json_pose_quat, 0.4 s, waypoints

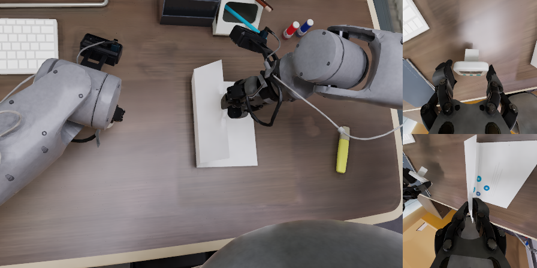R 363 -38 145, 2 44 -90, -2 -90 -44, 8. L 373 212 100, 19 -7 -98, -33 -94 0, 72. Camera 155 186 850, 20 -23 -95, -9 -97 21
{"right": {"position": [0.363, -0.038, 0.145], "rotation": [0.225, -0.974, 0.012, -0.005], "gripper": 0.008}, "left": {"position": [0.373, 0.212, 0.100], "rotation": [0.016, 0.980, -0.168, 0.102], "gripper": 0.072}}

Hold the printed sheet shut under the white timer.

{"right": {"position": [0.361, -0.131, 0.066], "rotation": [0.311, -0.950, 0.016, -0.009], "gripper": 0.000}, "left": {"position": [0.365, 0.090, 0.104], "rotation": [0.023, 0.970, -0.220, 0.102], "gripper": 0.061}}
